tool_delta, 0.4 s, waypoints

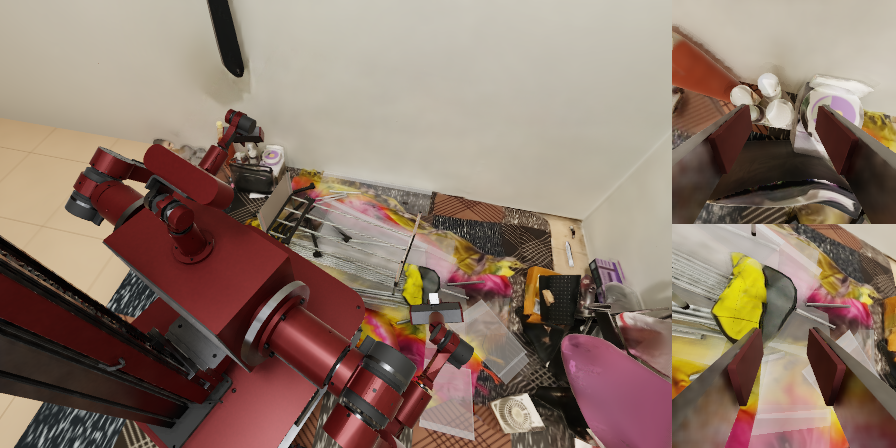R 343 1161 465, 24 75 61, 96 -28 -4, 36. L -397 1098 1211, 1 89 47, 100 0 -1, 56. Camera 1295, 0 82 57, 100 0 0

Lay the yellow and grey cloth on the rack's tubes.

R523483519525497485499 L500500500500500500499
